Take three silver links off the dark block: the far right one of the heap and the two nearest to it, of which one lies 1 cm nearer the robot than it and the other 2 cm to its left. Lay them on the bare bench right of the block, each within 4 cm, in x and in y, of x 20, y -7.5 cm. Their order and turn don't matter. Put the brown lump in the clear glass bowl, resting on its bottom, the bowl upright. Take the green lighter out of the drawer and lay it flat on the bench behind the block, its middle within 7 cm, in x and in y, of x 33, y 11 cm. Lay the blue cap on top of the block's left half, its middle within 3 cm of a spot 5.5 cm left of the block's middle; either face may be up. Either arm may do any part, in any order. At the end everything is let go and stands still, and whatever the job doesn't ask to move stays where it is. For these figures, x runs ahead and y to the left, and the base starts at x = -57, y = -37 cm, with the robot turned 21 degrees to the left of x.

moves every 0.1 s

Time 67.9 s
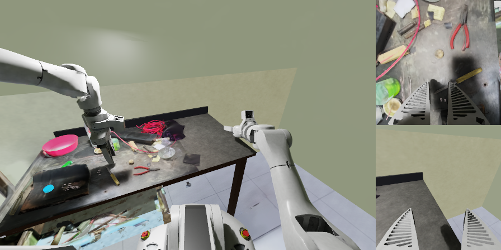C528 R569607443502541591600499498119e553590285 L413616389497599510524510403043e406489308 E500530

L531501507501503501500
L527502505500502501500
L521502504500502500500
L514502503e503504504
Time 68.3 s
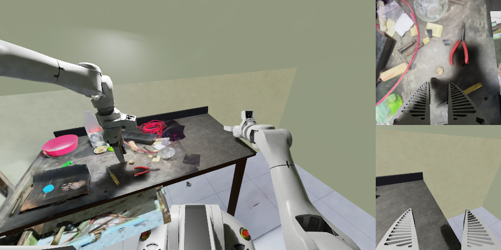C528 R569607443502541591600499498119e553590285 L424616391498599511520511403043e410488311 E500530

L510504502
L506507500
L505507501
L505504502
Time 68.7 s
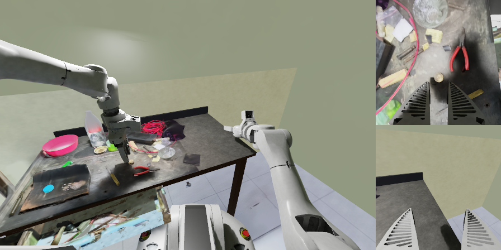C528 R569607443502541591600499498119e553590285 L427618392498599511520511403043e411490313 E500530

L505504501
L505504502
L505504502
L504503501
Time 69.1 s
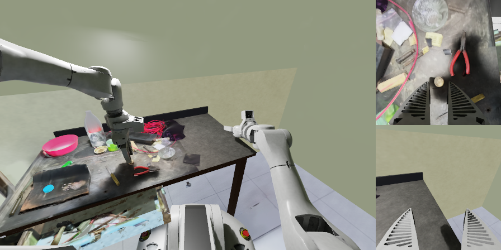C528 R569607443502541591600499498119e553590285 L430619393498599511520511403043e413491314 E500530

L501502500
hold
hold
hold
hold
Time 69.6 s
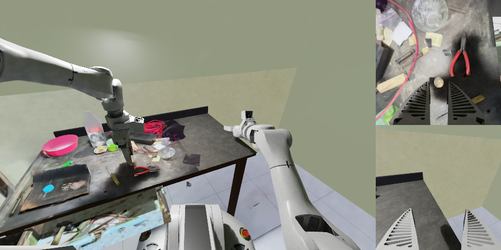C528 R569607443502541591600499498119e553590285 L430619393497599510520511403043e413491314 E500530

hold
hold
L500505500
L500510500
L499511499
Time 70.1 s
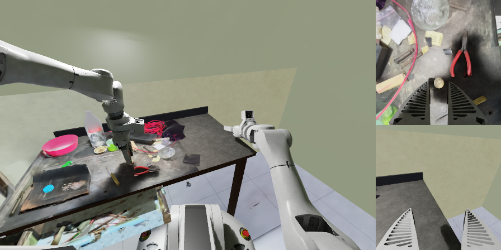C528 R569607443502541591600499498119e553590285 L429622393497599511521511403043e413492315 E500530

L500509500
L500508500500501500500
L501507500
L501507500
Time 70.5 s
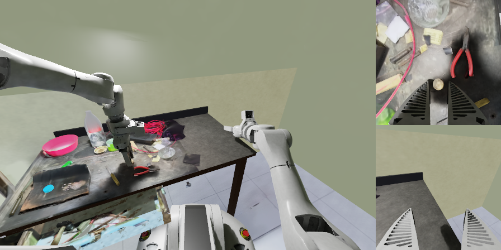C528 R569607443502541591600499498119e553590285 L429624393497599510521511403043e414494315 E500530

L500507500
L501505500
L501502501
hold
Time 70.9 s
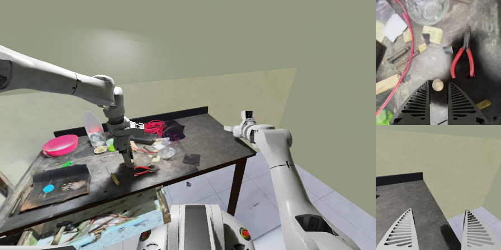C528 R569607443502541591600499498119e553590285 L429626393497599510521511403043e414495316 E500530

hold
hold
hold
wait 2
L500500500500500500495
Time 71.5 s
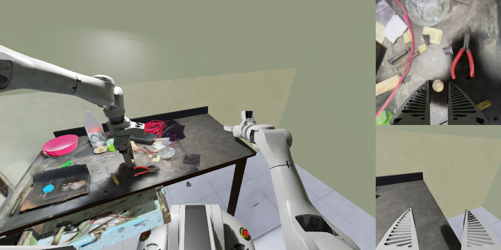C528 R569607443502541591600499498119e553590285 L429626393497599511520511403042e414495316 E500530

L500499500500500500495
L500499500500500500490
L500500500500500500490
L500500500500500500490
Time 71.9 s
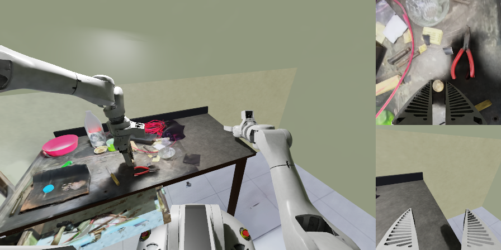C528 R569607443502541591600499498119e553590285 L429626393497599511520511403028e414495316 E500530

L500500500500500500490
L500500500500500500490
L500500500500500500490
L500500500500500500495
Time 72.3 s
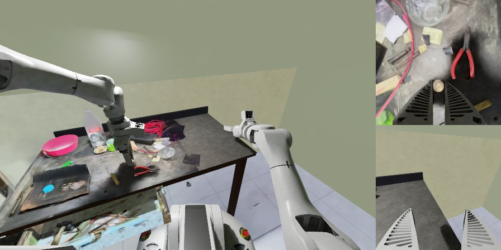C528 R569607443502541591600499498119e553590285 L429626393497599511520511403026e414495316 E500530

L500489500500499500495
L500479500500498500495
L506473503501493499505
L513472505502488498500
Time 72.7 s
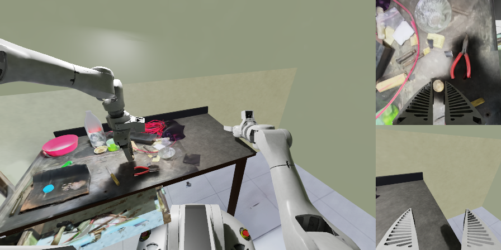C528 R569607443502541591600499498119e553590285 L431620393498599511524511404026e414491315 E500530

L522482508502485498500
L530491510502484497500
L520500504500489498500
L518504503499488499500
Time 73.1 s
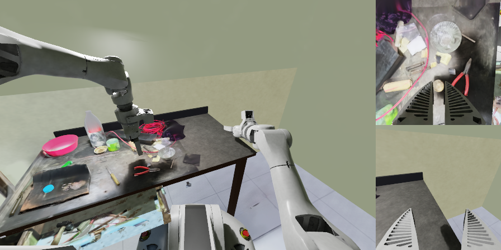C528 R569607443502541591600499498119e553590285 L441614397500599514542512410026e418490316 E500530

L526503508501483498500
L519504504500489499500e510510509
L517507501499489499500
L525505506500484498500
